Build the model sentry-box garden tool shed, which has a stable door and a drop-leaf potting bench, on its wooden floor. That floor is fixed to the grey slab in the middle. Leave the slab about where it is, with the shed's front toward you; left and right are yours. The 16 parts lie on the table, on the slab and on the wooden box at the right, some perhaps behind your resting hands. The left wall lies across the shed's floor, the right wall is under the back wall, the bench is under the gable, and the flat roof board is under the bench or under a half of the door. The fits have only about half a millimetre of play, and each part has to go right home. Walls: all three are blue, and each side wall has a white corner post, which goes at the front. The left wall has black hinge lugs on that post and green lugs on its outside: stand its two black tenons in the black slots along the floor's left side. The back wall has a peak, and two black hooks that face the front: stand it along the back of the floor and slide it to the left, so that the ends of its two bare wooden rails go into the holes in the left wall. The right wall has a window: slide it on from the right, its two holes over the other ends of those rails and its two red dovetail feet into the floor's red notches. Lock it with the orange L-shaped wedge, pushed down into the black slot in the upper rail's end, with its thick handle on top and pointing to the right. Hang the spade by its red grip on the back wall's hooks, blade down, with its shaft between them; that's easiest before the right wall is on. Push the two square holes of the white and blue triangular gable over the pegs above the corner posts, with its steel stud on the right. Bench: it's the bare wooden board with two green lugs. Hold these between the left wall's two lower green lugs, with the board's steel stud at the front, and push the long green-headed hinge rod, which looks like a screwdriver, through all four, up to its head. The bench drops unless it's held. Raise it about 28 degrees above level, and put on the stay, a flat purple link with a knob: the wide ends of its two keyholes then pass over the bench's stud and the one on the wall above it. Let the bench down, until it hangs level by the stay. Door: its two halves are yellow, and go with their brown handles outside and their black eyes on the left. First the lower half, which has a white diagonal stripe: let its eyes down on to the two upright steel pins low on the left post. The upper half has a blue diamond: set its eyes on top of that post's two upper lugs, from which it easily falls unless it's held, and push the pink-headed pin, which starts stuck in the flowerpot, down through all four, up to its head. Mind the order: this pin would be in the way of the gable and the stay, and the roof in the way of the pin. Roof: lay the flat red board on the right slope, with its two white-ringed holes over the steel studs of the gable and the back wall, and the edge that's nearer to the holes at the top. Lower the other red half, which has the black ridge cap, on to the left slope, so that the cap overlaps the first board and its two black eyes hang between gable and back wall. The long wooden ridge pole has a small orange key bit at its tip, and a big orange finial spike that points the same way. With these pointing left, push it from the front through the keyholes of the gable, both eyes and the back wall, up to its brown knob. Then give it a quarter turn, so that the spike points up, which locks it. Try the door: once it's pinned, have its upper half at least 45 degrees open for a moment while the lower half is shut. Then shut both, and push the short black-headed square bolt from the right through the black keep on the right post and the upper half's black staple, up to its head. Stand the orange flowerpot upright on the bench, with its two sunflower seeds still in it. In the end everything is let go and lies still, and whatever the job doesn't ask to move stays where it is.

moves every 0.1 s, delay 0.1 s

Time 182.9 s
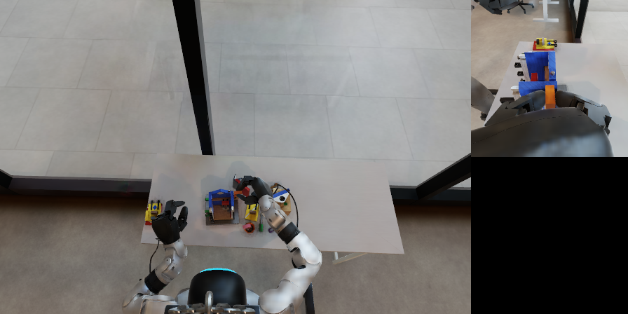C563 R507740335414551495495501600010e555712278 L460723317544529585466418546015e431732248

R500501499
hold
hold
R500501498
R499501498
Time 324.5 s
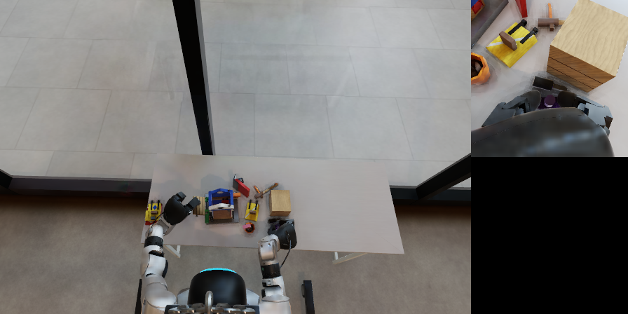C563 R544772314477578558588492547017e535741251 L466753331562556555559420516012e441727271

R500500499500500500492
R500500500500500500492
R500500500500500500492
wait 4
R500496500
R500491500
R500483500
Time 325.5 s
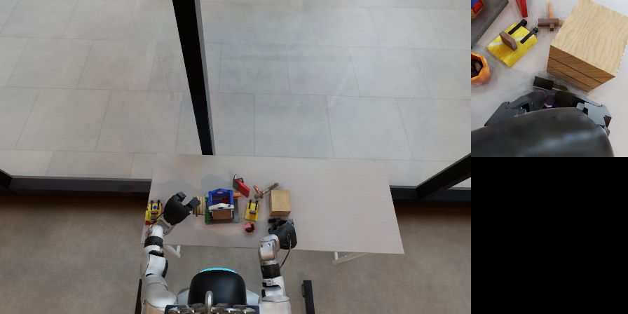C563 R544771314477578558588492547011e535741251 L466753331562556555559420516012e441727271

R500476501
R500482501
R500491500
R500498500
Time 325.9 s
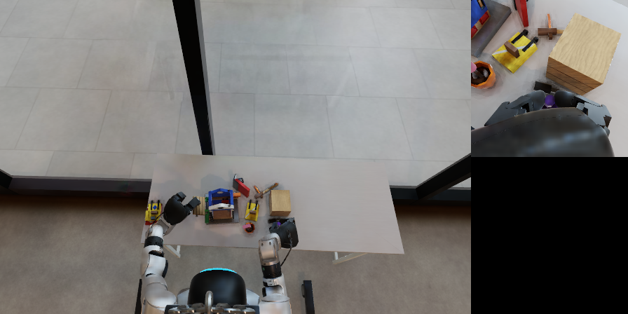C563 R544766314477578558588492547011e535741252 L466753331562556555559420516012e441727271

R500498501
R500498501
hold
R500498501
hold
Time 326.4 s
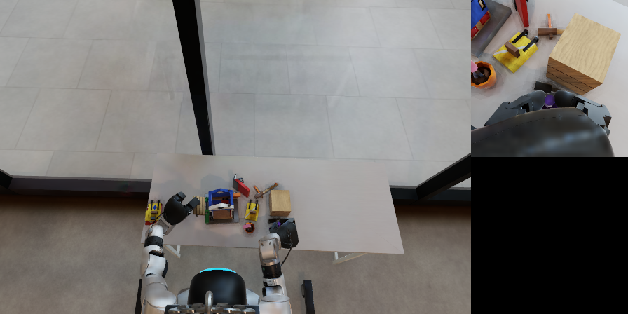C563 R544765314477578558588492547011e536741252 L466753331562556555559420516012e441727271

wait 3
R494493493505495499492
R487486487511489498493
R481482485516484497493
R478480488517482497493
